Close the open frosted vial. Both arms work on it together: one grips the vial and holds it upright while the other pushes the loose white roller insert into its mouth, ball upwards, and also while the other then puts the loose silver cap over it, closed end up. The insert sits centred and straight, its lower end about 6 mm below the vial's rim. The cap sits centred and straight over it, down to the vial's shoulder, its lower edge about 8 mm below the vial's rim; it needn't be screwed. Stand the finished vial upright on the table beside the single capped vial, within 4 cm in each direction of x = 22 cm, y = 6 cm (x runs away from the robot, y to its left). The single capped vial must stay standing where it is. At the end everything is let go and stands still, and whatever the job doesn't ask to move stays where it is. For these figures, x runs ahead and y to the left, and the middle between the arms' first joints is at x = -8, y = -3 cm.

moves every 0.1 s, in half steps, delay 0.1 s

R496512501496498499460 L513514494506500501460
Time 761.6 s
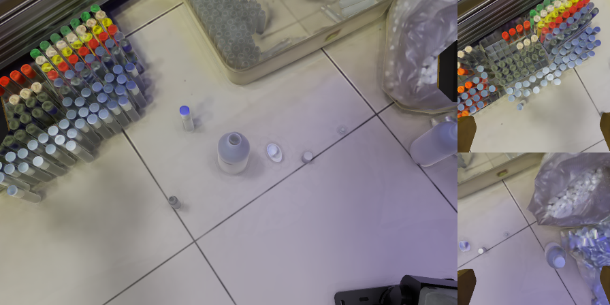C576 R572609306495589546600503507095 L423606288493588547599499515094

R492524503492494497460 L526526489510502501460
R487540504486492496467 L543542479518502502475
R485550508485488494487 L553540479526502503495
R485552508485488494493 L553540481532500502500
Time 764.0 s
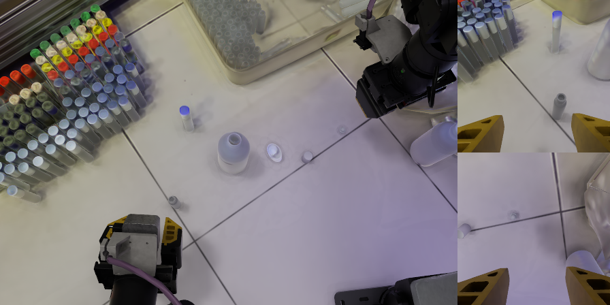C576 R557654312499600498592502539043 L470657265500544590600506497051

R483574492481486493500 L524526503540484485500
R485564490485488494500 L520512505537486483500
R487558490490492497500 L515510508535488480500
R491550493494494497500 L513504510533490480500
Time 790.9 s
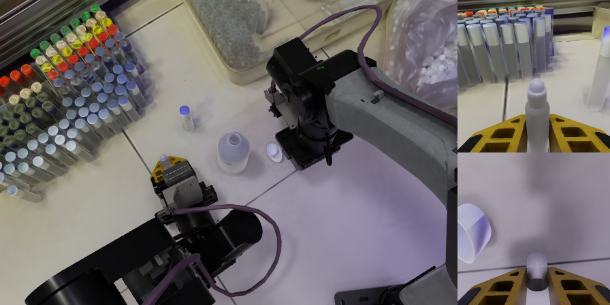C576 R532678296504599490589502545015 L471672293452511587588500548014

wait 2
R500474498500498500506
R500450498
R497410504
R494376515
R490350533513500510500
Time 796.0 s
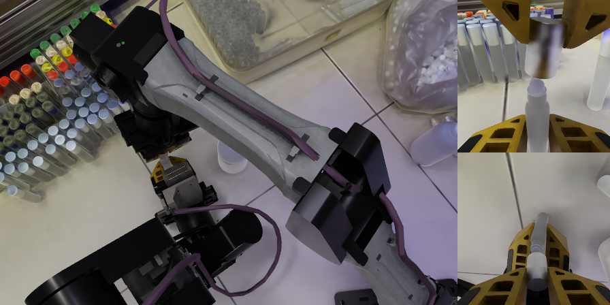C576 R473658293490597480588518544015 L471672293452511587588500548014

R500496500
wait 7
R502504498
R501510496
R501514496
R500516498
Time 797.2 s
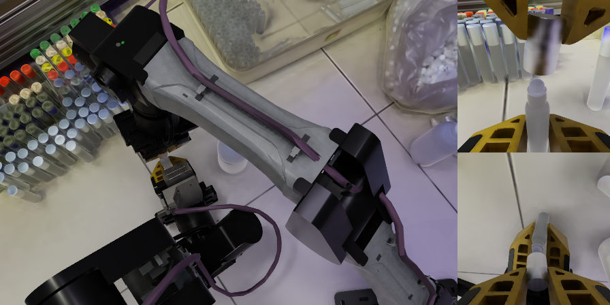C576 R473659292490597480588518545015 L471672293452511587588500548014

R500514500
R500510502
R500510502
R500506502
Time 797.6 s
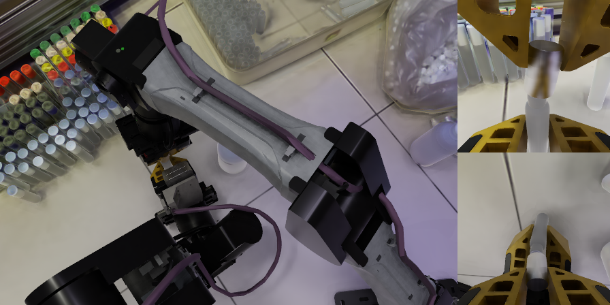C576 R473661292490597480588518545015 L471672293452511587588500548014

R500506502
R500506500
R498504498
R495502493
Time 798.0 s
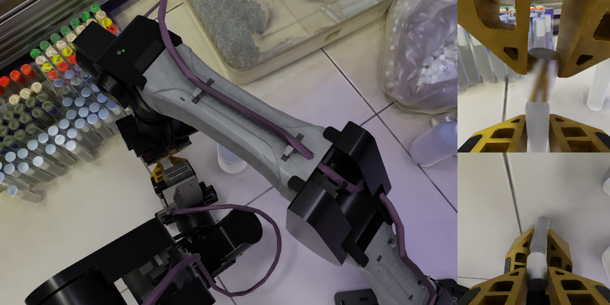C576 R472662292490597480588518545015 L471672293452511587588499548014

R491502491
R487502490
R483502488
R480502485
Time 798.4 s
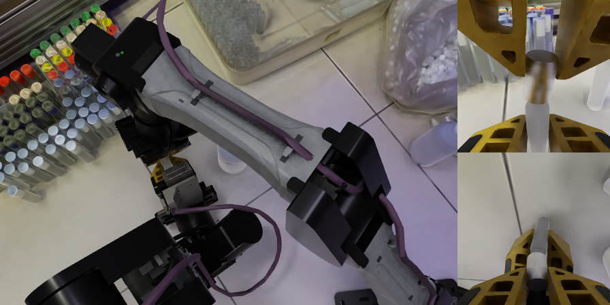C576 R472662292491598481588517544015 L471672293452511587588499548014

R482504485
R482506485
R489506490
R493508493
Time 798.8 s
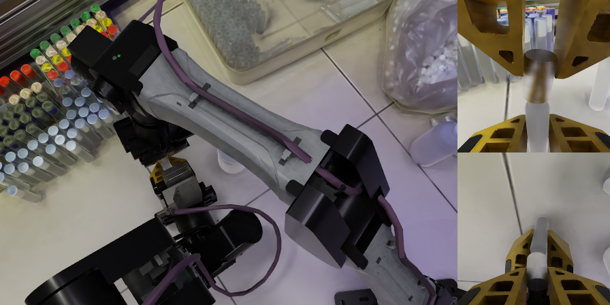C576 R472662292491598482588516544015 L471672293452511587588500548014

R497508496
R498510498
R502510500
R502508500
R502506498
hold
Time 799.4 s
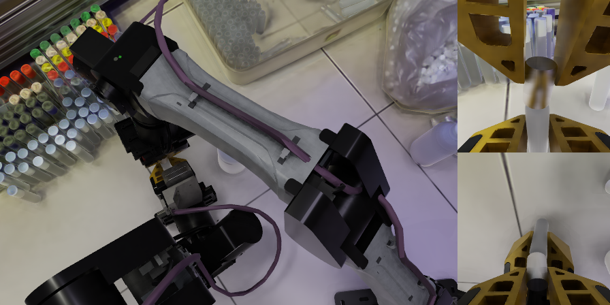C576 R472663292491598481588517544015 L471672293452511587588500548014

hold
hold
hold
hold
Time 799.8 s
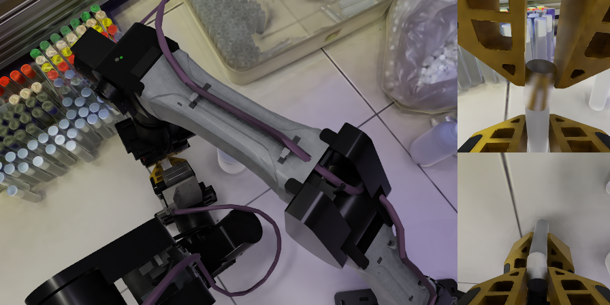C576 R472663292490598482588517544015 L471672293452511587588500548014

hold
hold
hold
hold
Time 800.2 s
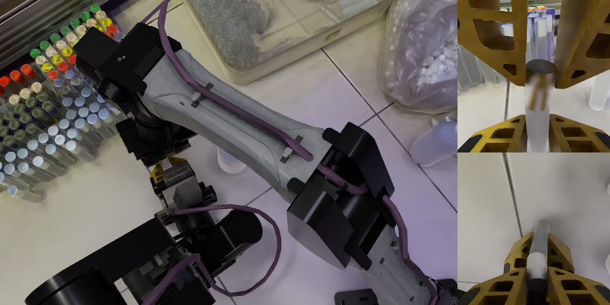C576 R472663292489598481588518545015 L471672293452511587588500548014

hold
R502504500
R502508502
R502508502503502496500
R502510502503500494500
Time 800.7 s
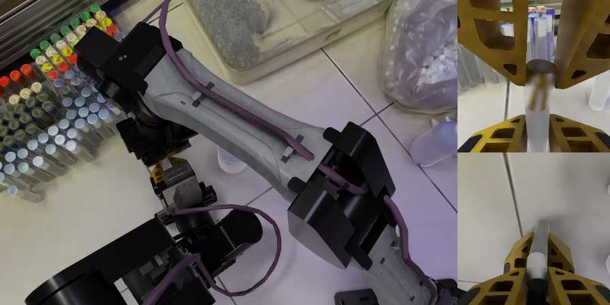C576 R472663292489597481588519544015 L471672293452511587588500548014

R501510504506500489500
R501510504508502485500
R501510504511502481500
R499510504511502479500
R500520502511502477500
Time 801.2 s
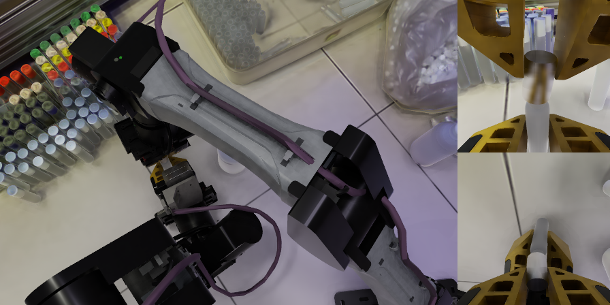C576 R472661292491598484588515546015 L471672293452511587588500548014

R500530502509502477500
R503536504507504479500
R503534506504504482500
R503534506502504486500
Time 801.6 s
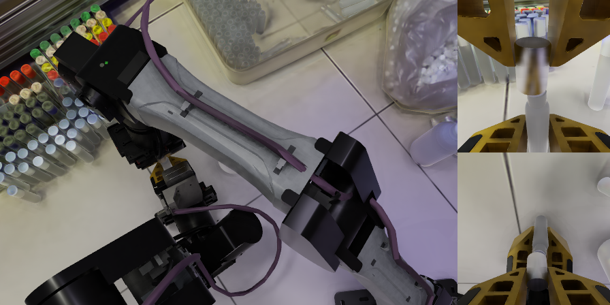C576 R472660292496599487588509547015 L471672293452511587588500548014

R501532506502504488500
R501532506502504488500
R501528504501502490500
R500522502503502492500
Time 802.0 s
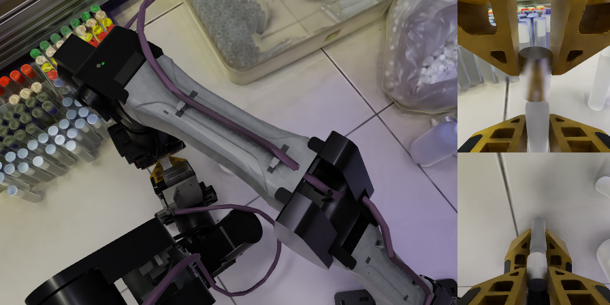C576 R472661292499599487589507545015 L471672293452511587588500548014

R500522502
R500522502
R502522502
R500522502
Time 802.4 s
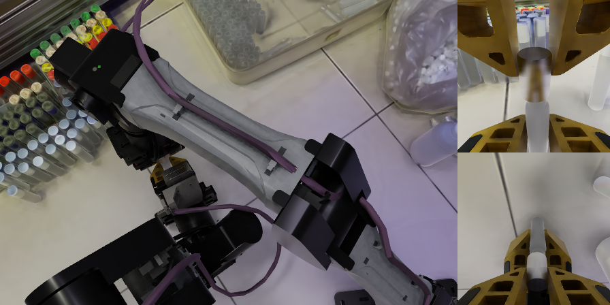C576 R472661292500599489589505545015 L471672293452511587588500548014

R500522502
R503518504
R505514507
R509514509
R511514511
R514514514
R514516514
R514516516
R516518516
R516518516
R516520516
R513520512
R509522507
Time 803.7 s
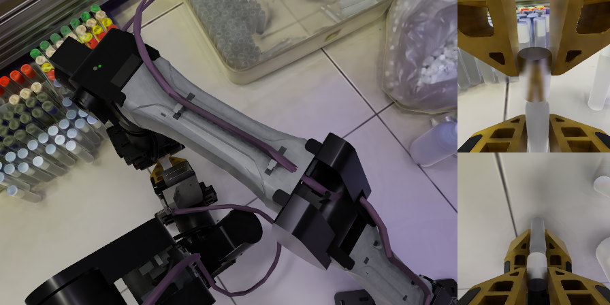C576 R472662292500599489589505545015 L471672293452511587588500548014

R507522507
R504522503
R500520498
R502522500
R502522500
R502522502
R502522502
R502520502
R502520502
R502520502
R502520502
R502522502
R504516503
R503512504
R507510509
R511508511
R512506516
R514504518
R512504516
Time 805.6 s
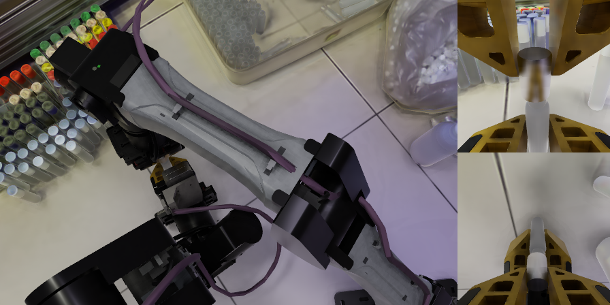C576 R472662292500599488589505545015 L471672293452511587588500548014

R514504516
R514504516
R514504516
R514504516
R514504516
R514504516
R514504516
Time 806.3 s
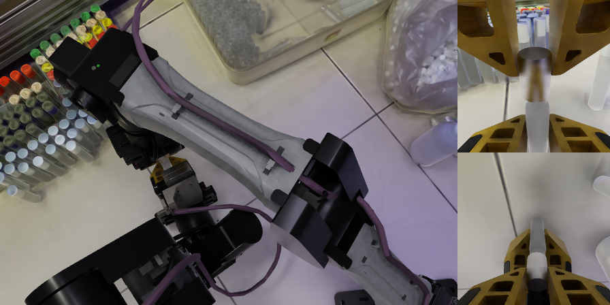C576 R472662292500599488589505545015 L471672293452511587588500548014

R512504514
R511498511
R509490511
R509490511
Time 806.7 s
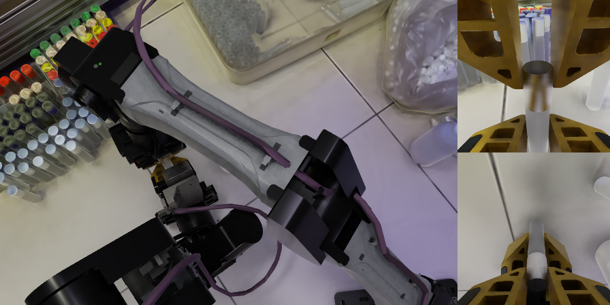C576 R472663292501599486589505545015 L472672293453511587588499548014

R509490511
R507490509
R505492509 L496500497
R505492509 L494500497
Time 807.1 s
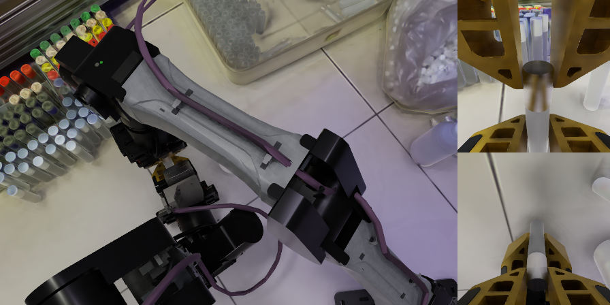C576 R473663293502599486589505546015 L472672293453512588588498547014

R505492509 L494500497
R503492506 L494500497
R503492506 L492500497
R503492506 L493500495
R501492506 L493500495
R501492504 L491500495
R499492504 L491500495
R499492504 L491500495
R499492504 L489500494
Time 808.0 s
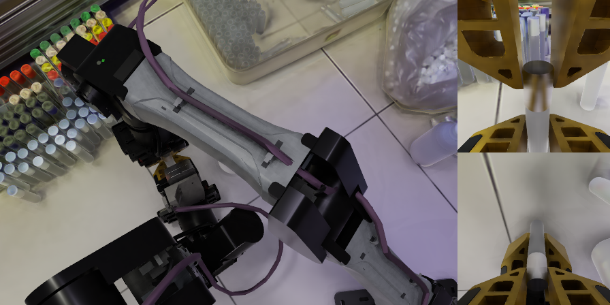C576 R473663293502599486589504545015 L473672294454512588589498546014

R499492504 L489500494501496506490
R499494504 L489500494501496506490
R498494502 L487500492501496506490
R496498501 L485500492501496506490
R496500501 L485500492501496504490
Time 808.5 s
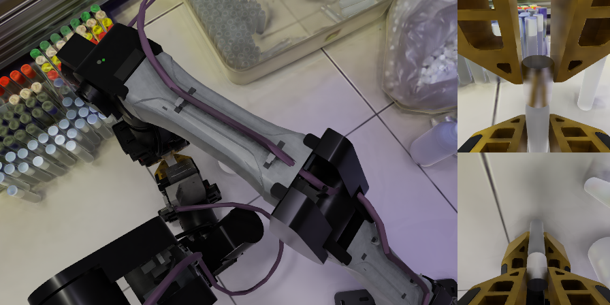C576 R474663294502599487589504545015 L473672294455512588589498546014

R496500501 L487498492501494504490
R496498501 L487498492501494504490
R496500501 L485500492499494506490
R494502499 L485500492499494506490
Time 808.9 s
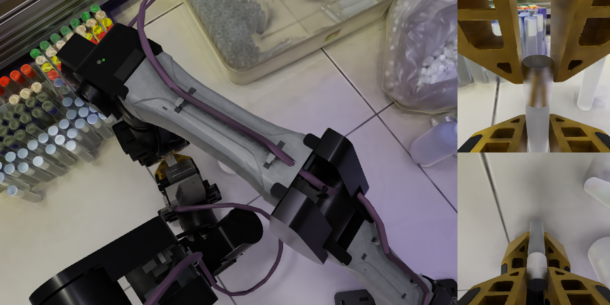C576 R474663294502599487589504545015 L473672294455512589589497546014

R492506497 L485500492499494506490
R491508493 L485500492499494506490
R487512490 L485500492499496506490
R487514488 L485500492499496506490
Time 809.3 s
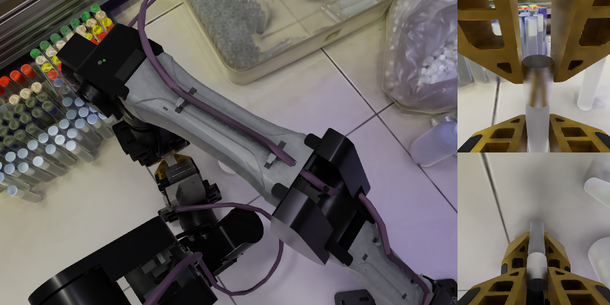C576 R474663294502599488589504545015 L473672294455512588589497546014

R485516488 L485500492499496506490
R485516488 L487498492501496506490
R485516488 L487498492501496506490
R485516488 L487498494501496504490
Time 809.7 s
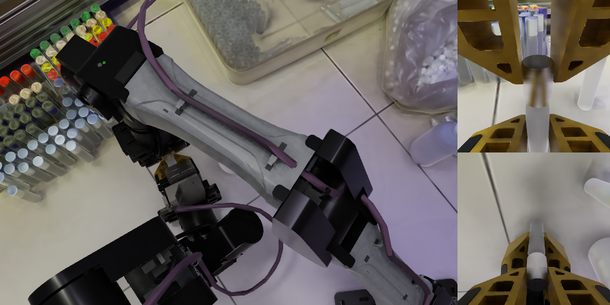C576 R474663293502599489589504546015 L473672294455512588589497546014

R487516488 L489500494499494506490
R487516488 L489500494499494506490
R489516490 L489500494499494506490
R489514490 L489500494499496506490
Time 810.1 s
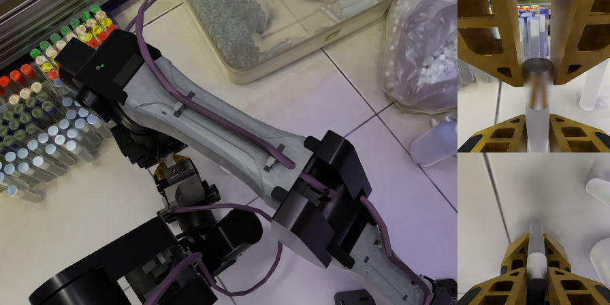C576 R473663293502599490589503545015 L473672293454512588588498547014

R491510491 L491500495
R493510491 L493500495
R495510491494498501500 L492500497
R497510492494498501500 L494500497
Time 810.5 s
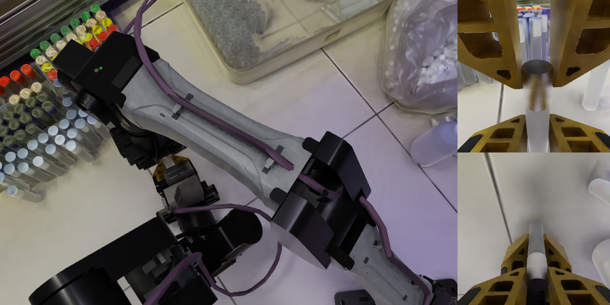C576 R473663293502599490589503545015 L472672293454511588588498547014

R497508494 L494500497
R497508494 L494500497
R497508494 L496500497
R499508496
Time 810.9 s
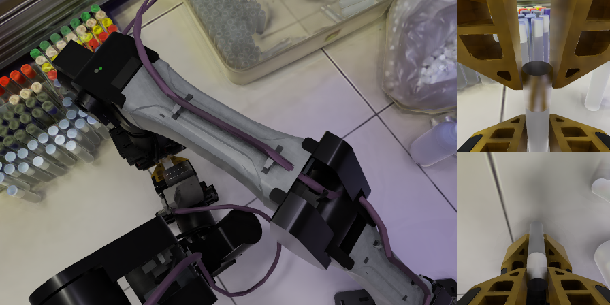C576 R472664292501599489589504545015 L472672293453511587588499548014

R499508496
R500508498
R500506498
R502506498
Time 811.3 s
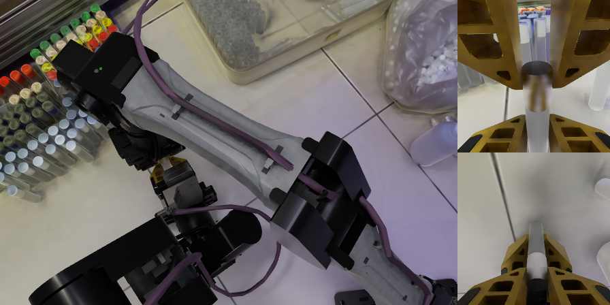C576 R472664292500599489589505545015 L471672293452511587588500548014

R502506498
R502506498
R500506498
R502506498
R502506498
R502506498
R500506498
R500502498498500498528
R502498498498500498528
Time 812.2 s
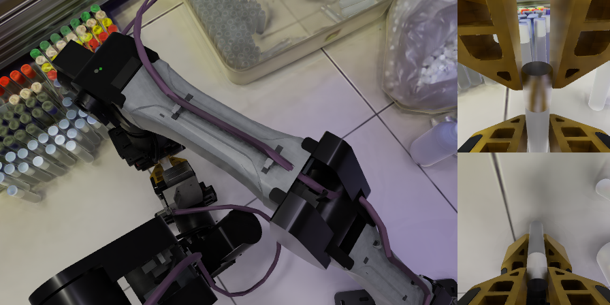C576 R472664292501599488589505546026 L471672293452511587588501548014

R500492498500500500516
R498472500
R496444501509500507500 L502500502500502498532
R493424505515500508500 L500500502500502498532
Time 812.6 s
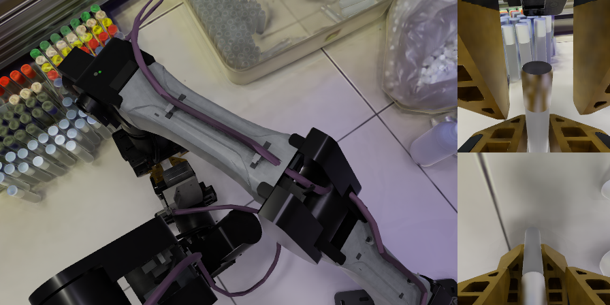C576 R473668292504599486589503546042 L471672293452511587588501548021

R495400509523500511500 L500500502502500498524
R499384510528500514500 L501494504505498495500
R513374512532502516500 L507490495507500495505
R517362512534502521500 L510488487504502497505
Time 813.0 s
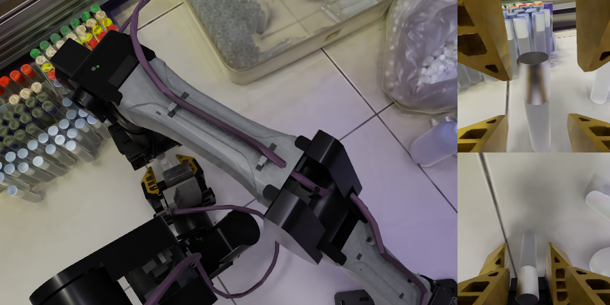C576 R473663296503600495589500546042 L471673292453512588588503547047

R513366510531502524500 L510486485504502497500
R509380511529502524500 L513482478504506497500
R507400509525502522500 L512482471506508497500
R505422505522500517500 L509482475507506495500
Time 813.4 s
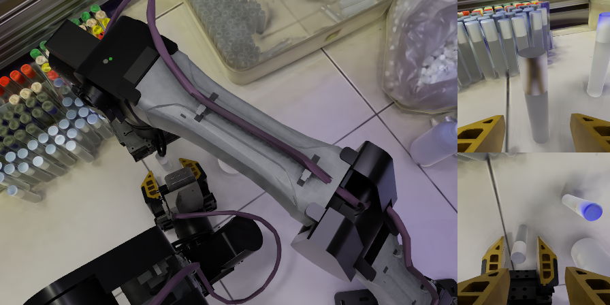C576 R474651298496600506589500546042 L472673289457513589590506543049

R502432502516500514500 L509478479509504491500
R498436500514500514500 L509476481509504491500
R496436497512500514500 L509478481509504491500
R496436497512500516500 L506480483509502493500
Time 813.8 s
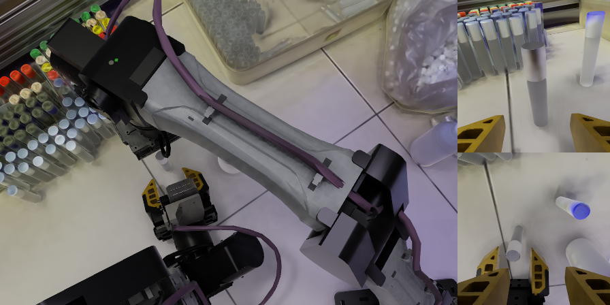C576 R475651298497600508589499546042 L473672285462514591592506538049

R496436497512500516500 L506480485511502491500
R498440498510500513500 L504478484511502491500
R500452498507502511500 L504476482511502491500
R498474498503502506500 L506474489511500489500
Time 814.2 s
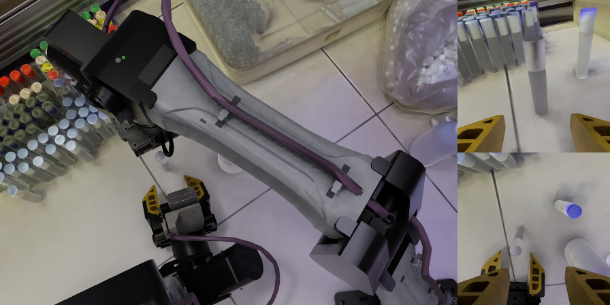C576 R475643299491599512589502546042 L474672283465514593594506534049

R498494498 L505476493511498491500
L501480496511496493500
L498482498511496493500
L500480498511496493500
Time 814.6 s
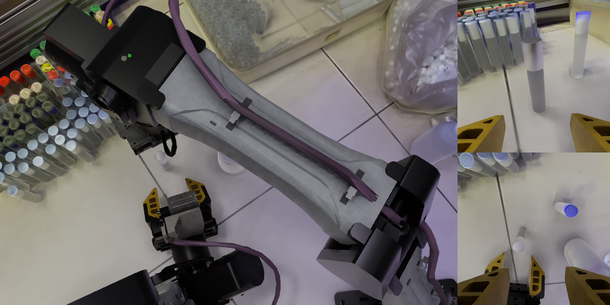C576 R475642299490599513589503546042 L474671282466515593594505533049

L500480500511496493500
L502480500511496493500
L502484502509496493500
L502490500506498497500
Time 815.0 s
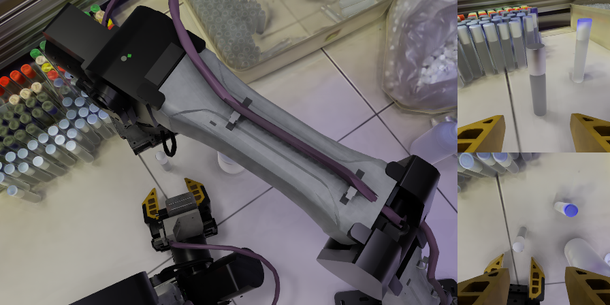C576 R475642299490599513589503546042 L474670282465512593594502535049

L502494500
hold
hold
hold
